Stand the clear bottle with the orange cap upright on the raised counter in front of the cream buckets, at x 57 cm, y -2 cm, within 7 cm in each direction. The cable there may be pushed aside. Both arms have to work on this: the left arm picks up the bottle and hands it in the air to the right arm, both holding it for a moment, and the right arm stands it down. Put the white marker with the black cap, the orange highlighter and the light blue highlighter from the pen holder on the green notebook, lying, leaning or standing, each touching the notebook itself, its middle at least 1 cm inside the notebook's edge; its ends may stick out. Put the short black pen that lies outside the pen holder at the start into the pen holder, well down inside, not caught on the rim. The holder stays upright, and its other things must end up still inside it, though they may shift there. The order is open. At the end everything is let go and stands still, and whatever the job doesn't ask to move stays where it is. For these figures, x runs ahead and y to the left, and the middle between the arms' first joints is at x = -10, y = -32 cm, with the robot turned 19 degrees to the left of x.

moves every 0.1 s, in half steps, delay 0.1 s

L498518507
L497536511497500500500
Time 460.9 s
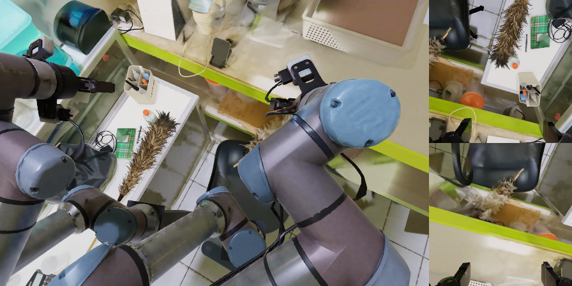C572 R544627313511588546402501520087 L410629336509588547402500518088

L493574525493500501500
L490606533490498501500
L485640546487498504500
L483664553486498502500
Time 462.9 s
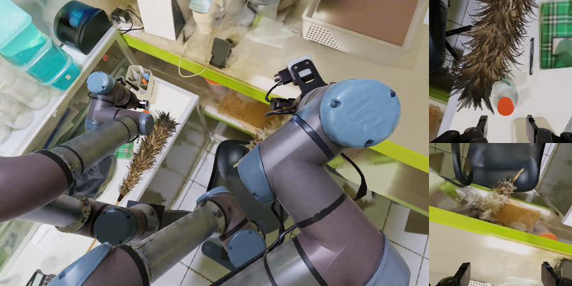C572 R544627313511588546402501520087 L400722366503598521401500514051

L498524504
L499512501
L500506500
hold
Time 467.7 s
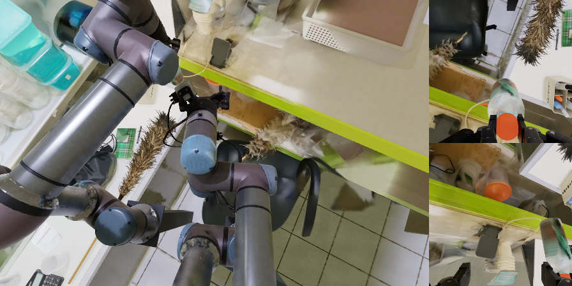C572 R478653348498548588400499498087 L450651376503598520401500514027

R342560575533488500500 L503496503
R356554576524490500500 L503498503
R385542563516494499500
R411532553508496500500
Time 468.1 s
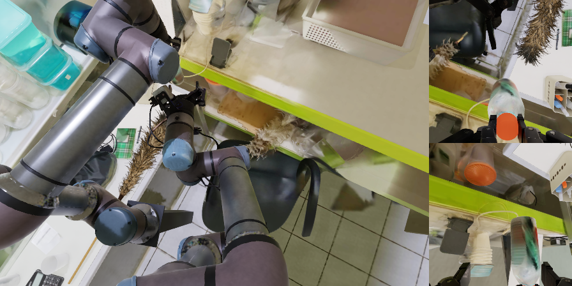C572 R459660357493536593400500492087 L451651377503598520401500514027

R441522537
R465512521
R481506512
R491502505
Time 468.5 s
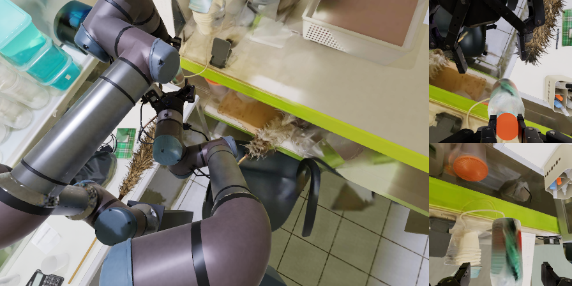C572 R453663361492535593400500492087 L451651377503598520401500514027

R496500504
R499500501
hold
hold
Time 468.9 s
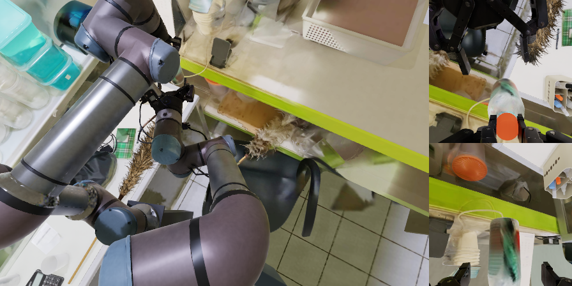C572 R452663362492535594400500492087 L451651377503598520401500514027

hold
R499506514
R497510527
R496520552
R495526572
R496530582
R494530583
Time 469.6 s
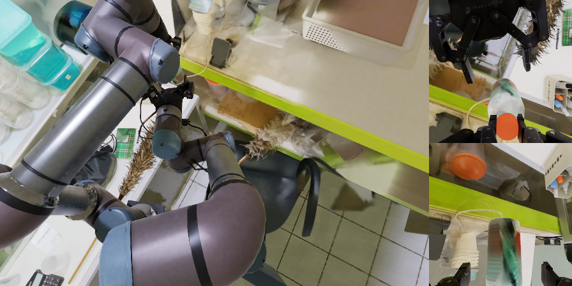C572 R451665367492535594400500492087 L451651377503598520401500514027

R495526572
R495522561
R498516542
R499510525
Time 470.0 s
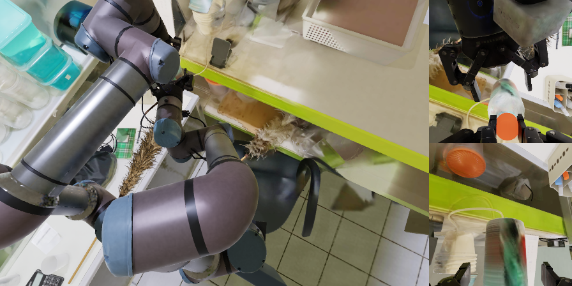C572 R451668377492535594400500492087 L451651377503598520401500514027

R501506516500500500460
R501502507500500500460
R501502504500500500460
hold
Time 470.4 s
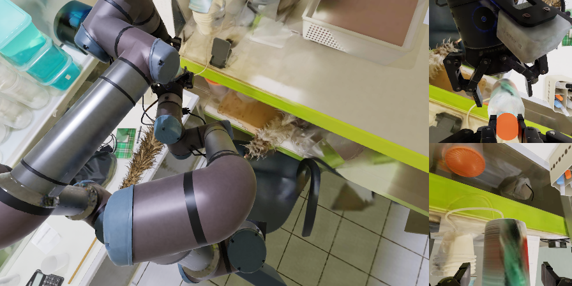C572 R451669378492535594400500492076 L451651377503598520401500514027

R501500501500500500460
R501500501500500500460
R501500501500500500460
R500500500500500500460
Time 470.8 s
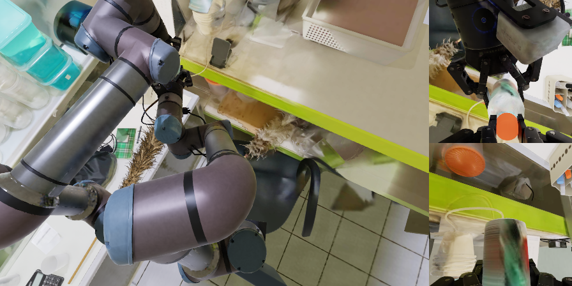C572 R451669379492534594400500491056 L451651377503598520401500514027

R500500500500500500460
hold
L500500500500500500524
L500500500500500500524
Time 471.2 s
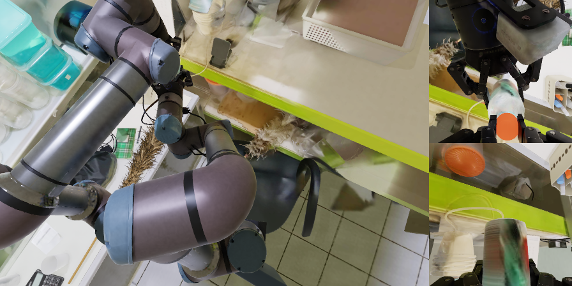C572 R451669379492534594400500491056 L451651377503598520401500514027

L500500500500500500524
L500500500500500500524
L500482500500500500523
L500462500500500500507
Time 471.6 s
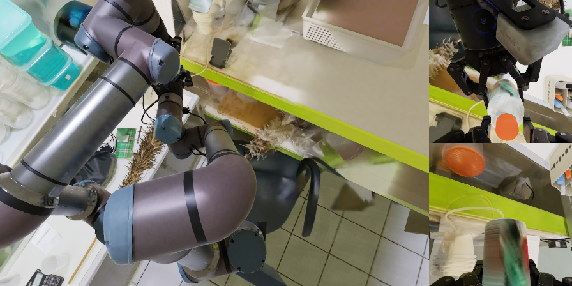C572 R451669379492534594400500491056 L451651377503598520401500514051

L481446512499488499500
L465434524497474497500
R508500517500502500490 L435462542496452496500
R515500535500504500490 L412496558492436494500
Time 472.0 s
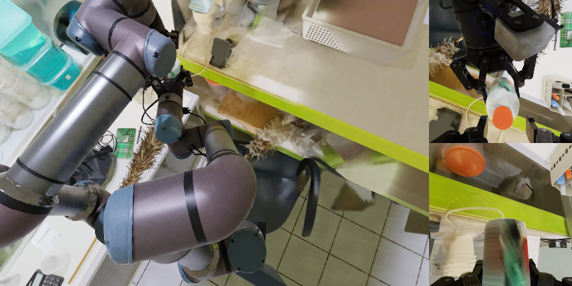C572 R451669379492534594400500492056 L449645378502598520400500510051

R529502574500508500490 L394526568490424492500
R543502604500512500490 L384546575490416492500
R555502639500516500490 L378556577489412491500
R565504662500518500490 L377560579489410491500
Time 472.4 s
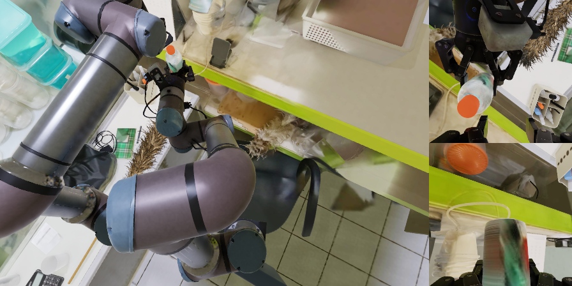C572 R453669386495534594400500494056 L437647385500599517402503480051

R570506674500518500490 L377562579489410491475
R573508679500518500490 L377564579489410491475
R560526648500514500490 L377570579490412492475
R549544617500512500490 L378574577490412492490
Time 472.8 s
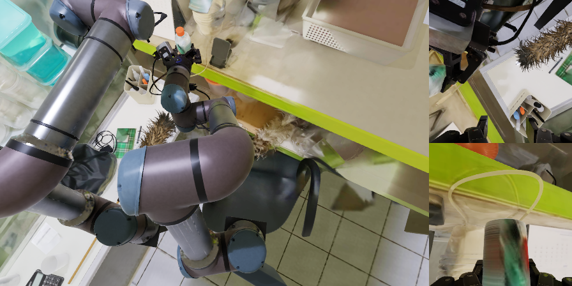C572 R461670406502534594400500502056 L422654394498599512416505445047

R533548575500508500490 L383582576490414492482
R519548545 L387588575490418492500
R511536525 L393598569490422492500
R505522512 L400606566490428492500
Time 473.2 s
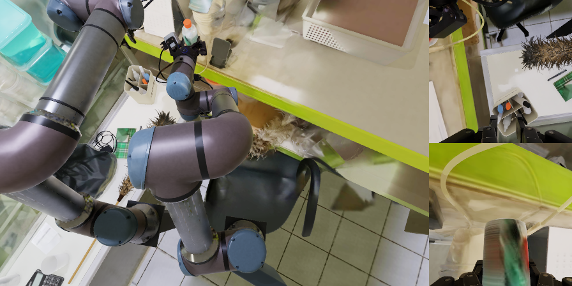C572 R466675417505535594400500505056 L408663403498600506441504419026

R503512506500500500531 L412618558492434494500
R503506503500500500531 L421628552493442495500
R501504501500500500531 L435638542494452497500
R501502501500500500531 L447646534496462496500
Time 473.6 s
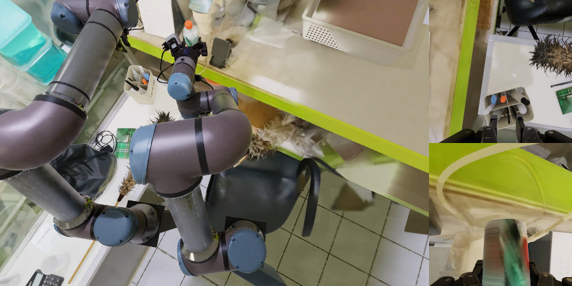C572 R466677418506535594400500506057 L397677410499600502466502406026

R501494483500500500529 L463654522497474497500
R499488463500500500512 L478660514499484499500
R496472423 L487662509499490499500
R494454389 L493662504
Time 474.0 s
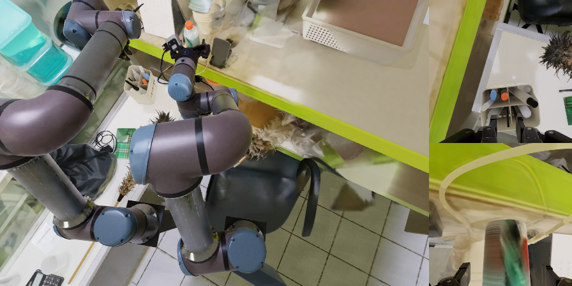C572 R466677416506535594400500506087 L392695414500600501478501402026

R508446356 L496660501
R526440334 L497656500
R561444329 L499632499
R592450331 L500608500
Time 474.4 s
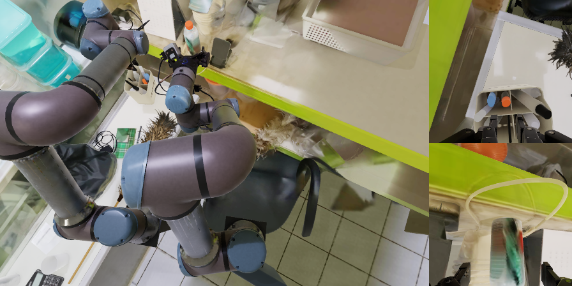C572 R468671399506535594400500506087 L392716414500600501480501402026

R618456338 L500574500
R632460341 L500548500
R639462343 L500528500
R643464345 L500516500
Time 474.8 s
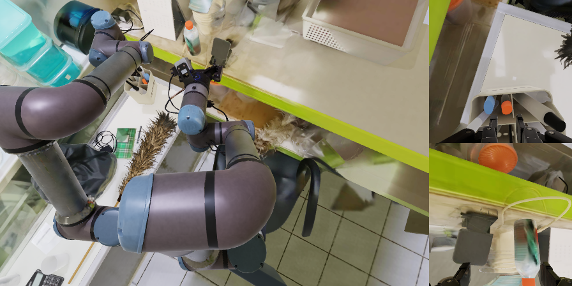C572 R480666382506535594400500506087 L392723414500600501480501402026

R634466355 L500508500
R625468364 L500506500
R599476389 L500504500
R577482412
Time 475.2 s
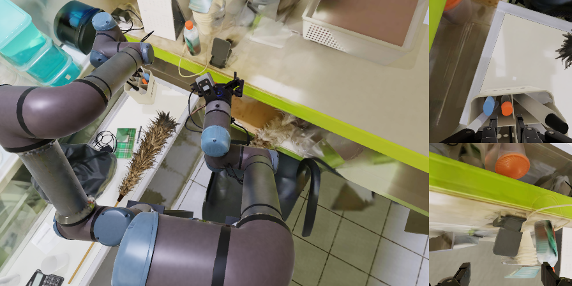C572 R497661364506535594400500506087 L392725414500600501480501402026

R550490442
R529494463
R514498479
R506498489
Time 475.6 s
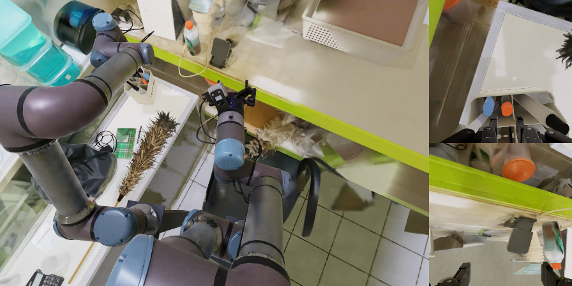C572 R505660356506534594400500506087 L392725414500600501480501402026

R503500494
hold
hold
hold
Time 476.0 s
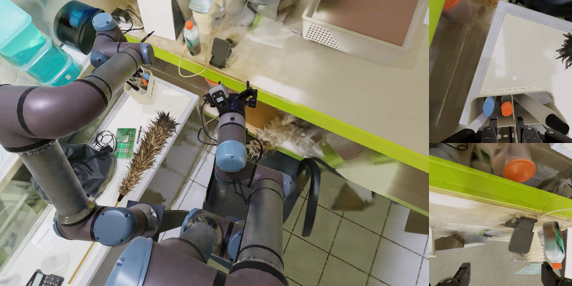C572 R505660355506534594400500506087 L392725414500600501480501402026

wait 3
L500516497500510500500
L500532494499518501500
L500556494499522501500
L500578494499520501500
L500578494500516500500
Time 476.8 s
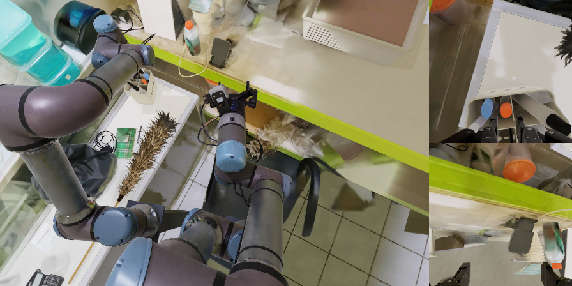C572 R505660355506535594400500506087 L391728414500600500475500403026

L500570497500510500500
L500560497
L501552499
L501538499
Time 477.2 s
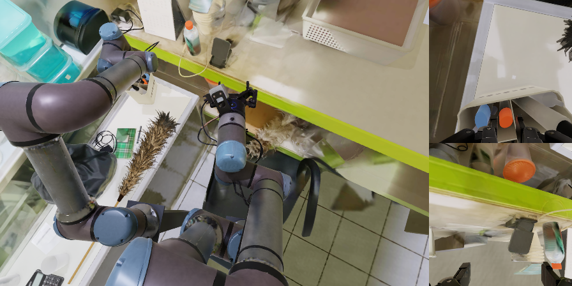C572 R505660355506535594400500506087 L391737413500600500470500405026

L501526499
L501514499500500500475
L500506500500500500475
L500502500500500500475
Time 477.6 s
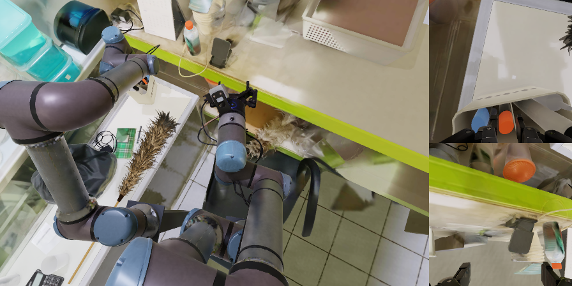C572 R505660355506534594400500506087 L391740413500600500470500405026

hold
L500498500500500500482
L500498500500500500484
L500498500500500500484
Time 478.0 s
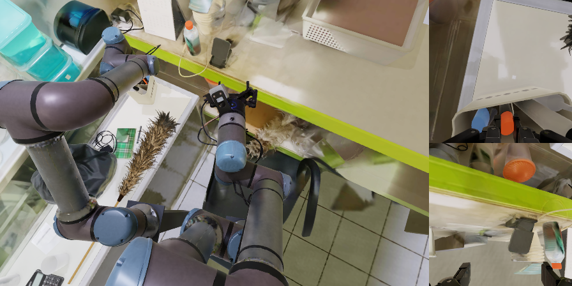C572 R505660355506534594400500506087 L391740413500600500470500405017

L500498500500500500484
hold
hold
hold
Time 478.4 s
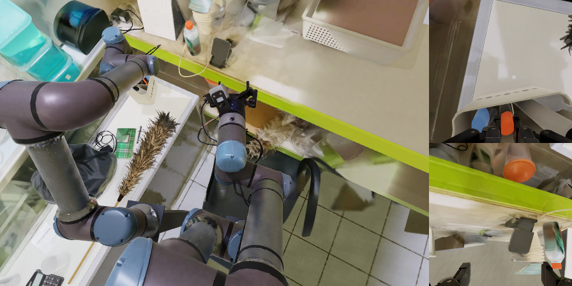C572 R505660355506534594400500506087 L391740413500600500470500405017

L500478500
L500460500
L501420501
L501384504
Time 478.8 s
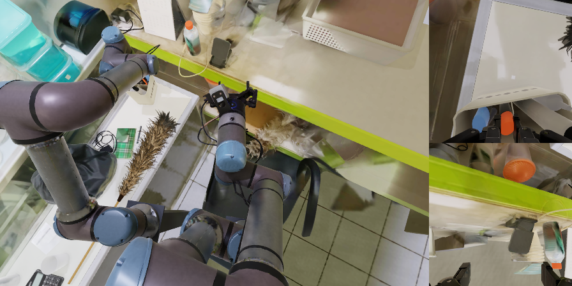C572 R505660355506534594400500506087 L391737413500600500470500405017

L501348504
L500322503
L500306500
L501296499
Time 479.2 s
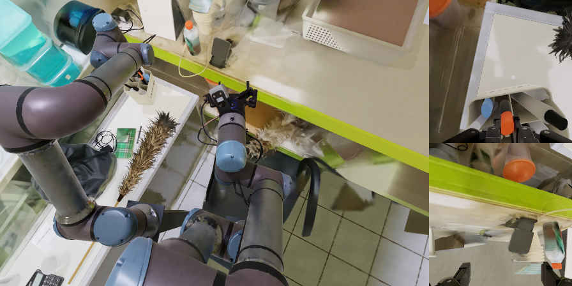C572 R505660355506534594400500506087 L392722413500600500470500405017

L496302474
L491308449
L482362403
L476414366
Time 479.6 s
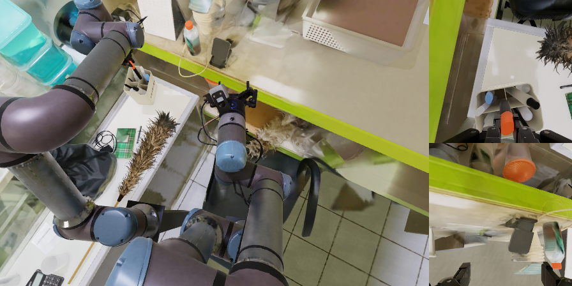C572 R505660355506534594400500506087 L391699410500600500470500405017

L469478337
L464524323
L459554319
L452572318
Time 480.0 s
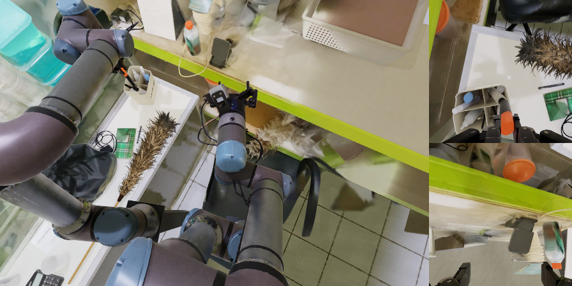C572 R505660355506534594400500506087 L387694390500600500470500405017

L441580321
L434586322
L424586329
L414588333499500499490
